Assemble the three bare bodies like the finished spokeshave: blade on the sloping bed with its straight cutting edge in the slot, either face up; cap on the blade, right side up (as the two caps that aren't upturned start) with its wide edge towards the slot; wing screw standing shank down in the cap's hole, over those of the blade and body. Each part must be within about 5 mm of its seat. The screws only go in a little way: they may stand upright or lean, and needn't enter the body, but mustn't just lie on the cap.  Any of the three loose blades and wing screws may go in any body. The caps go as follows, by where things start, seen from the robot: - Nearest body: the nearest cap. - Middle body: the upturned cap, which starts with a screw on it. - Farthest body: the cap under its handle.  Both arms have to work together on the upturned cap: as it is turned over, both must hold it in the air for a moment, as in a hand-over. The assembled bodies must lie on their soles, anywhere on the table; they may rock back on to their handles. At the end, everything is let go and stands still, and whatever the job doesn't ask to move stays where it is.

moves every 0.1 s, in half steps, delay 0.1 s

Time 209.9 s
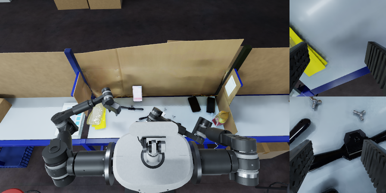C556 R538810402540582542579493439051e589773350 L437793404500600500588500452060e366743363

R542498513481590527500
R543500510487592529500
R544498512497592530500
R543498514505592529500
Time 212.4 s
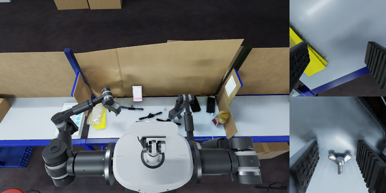C556 R561823410501600500421500439039e582783333 L437793404500600500588500452060e366743363

R500500500500500500495
hold
hold
hold
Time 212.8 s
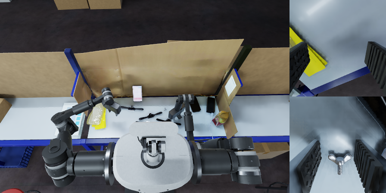C556 R561823410501600500421500439035e582783333 L437793404500600500588500452060e366743363

R500502500
hold
R500502500
R500504500
hold
R500504500
hold
R501502497
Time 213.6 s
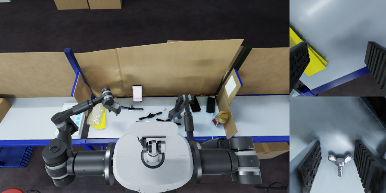C556 R561824410501600500421501439035e582783333 L437793404500600500588500452060e366743363

R500502500
R500504500
R500500500
hold
hold
R502498499
R501496497
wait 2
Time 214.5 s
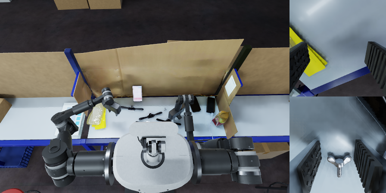C556 R561824410500600500421500439035e582783333 L437793404500600500588500452060e366743363

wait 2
R500500500500500500495
R500500500500500500495
R500500500500500500495
R500500500500500500495
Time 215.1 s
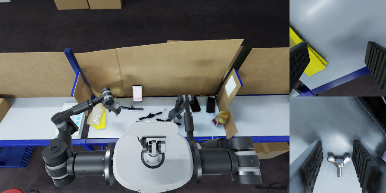C556 R561824410500600500421500439031e582783333 L437793404500600500588500452060e366743363

R500500500500500500495
R500500500500500500495
R500500500500500500495
R501500502500500500495
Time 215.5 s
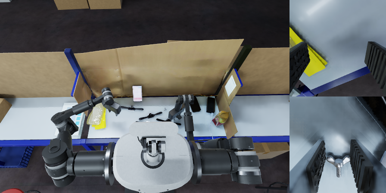C556 R561824410500600500421500439025e582783333 L437793404500600500588500452060e366743363

R500500500500500500495
R500500500500500500495
R500500500500500500495
R500500500500500500509
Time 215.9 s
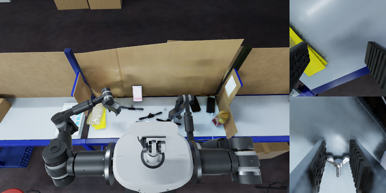C556 R561824410500600500421500439024e582783333 L437793404500600500588500452060e366743363

hold
hold
hold
R500494500
R502488499
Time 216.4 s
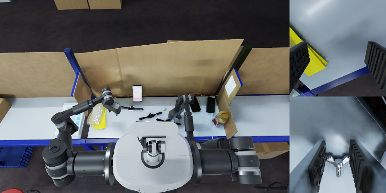C556 R561824409500600500421500439024e582783333 L437793404500600500588500452060e366743363

R497476499500490500500
R494466501497480499500
R484464505495454499500
R476468507493434500500e538480554
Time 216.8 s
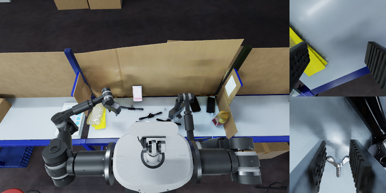C556 R559819408500600498429499429024e583781336 L437793404500600500588500452060e366743363

R473478509492418498500e542476561
R474486511491404496500
R470490508489402497500
R470488508489402497500
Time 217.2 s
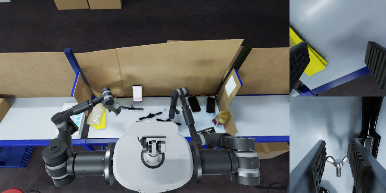C556 R553815409504600492487492401024e590776348 L437793404500600500588500452060e366743363

R470488508492402493500
R468488509495402491500
R467488510505402488500
R468488512513404486500
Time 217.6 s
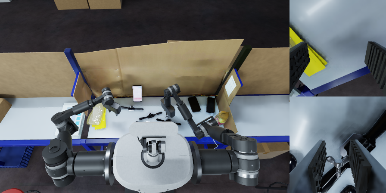C556 R546813410515599493557486419024e593769357 L437793404500600500588500452060e366743363

R468490509519404482500e513490511
R467490507524404481500e522496506
R463490503525404483500
R465492504525404483500
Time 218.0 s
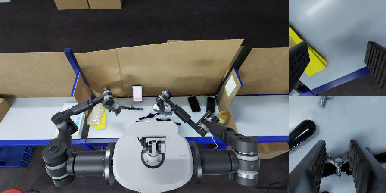C556 R538811412521595522596484475024e597766361 L437793404500600500588500452060e366743363

R467490507526408489500
R469492506529410497500
R471492505531416517500e629504487
R472492504529420534500e661502471
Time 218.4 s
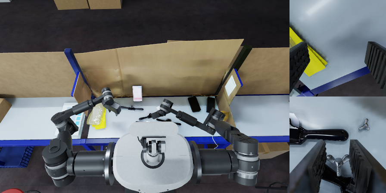C556 R528808414497586550590481539024e614764363 L437793404500600500588500452060e366743363

R482498501525424548500
R489500504523428556500
R494502506522430557500
R453500451510434550500
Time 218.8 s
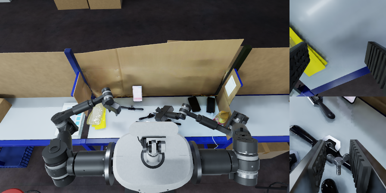C556 R517805413437563545557498582024e644758359 L437793404500600500588500452060e366743363

R465502467507456535500e500308639
R533504553515486517500e468272653
R542506580524482518500e401276648
R519496545522470517500e391350598
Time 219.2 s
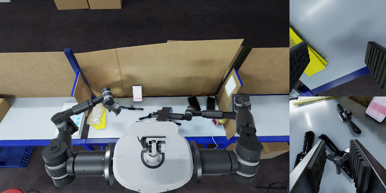C556 R515806412414540530535505593024e647732376 L437793404500600500588500452060e366743363

R478494499523444528500
R469502499518448536500
R467524496515460526500
R475526496507480512500
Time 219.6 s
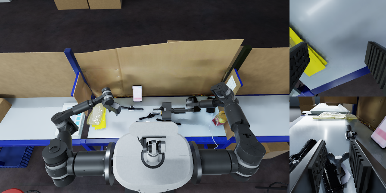C556 R513804415401516505504495600024e626719388 L437793404500600500588500452060e366743363

R482524497502494503500
R492510498
R497504499
hold
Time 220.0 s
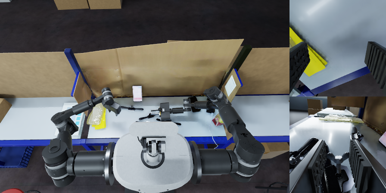C556 R510808415401513499498493600024e619726387 L437793404500600500588500452060e366743363

hold
R498504501
R494508501
R489516502
R487522501
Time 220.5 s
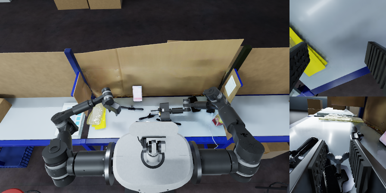C556 R510809415401513499498493600024e618727387 L437793404500600500588500452060e366743363

R488520500
R491514501
R496506500
hold
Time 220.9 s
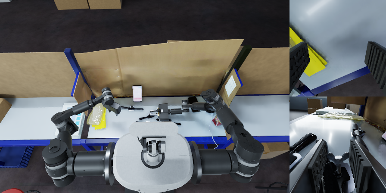C556 R508812416401513499498493600024e615731386 L437793404500600500588500452060e366743363

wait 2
R500502500
R497504499
R497504499
hold
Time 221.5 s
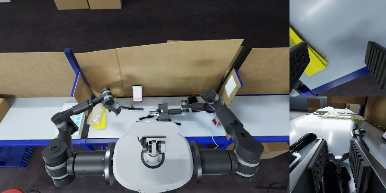C556 R507813415401513499498493600024e614731386 L437793404500600500588500452060e366743363

R500504500
R500506500
R497506499
hold
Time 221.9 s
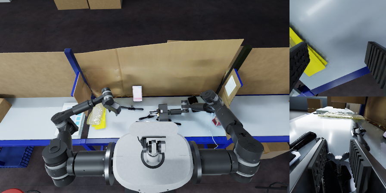C556 R507814415401512499498493600024e614732385 L437793404500600500588500452060e366743363

hold
R500502500
R498504501
R497504499
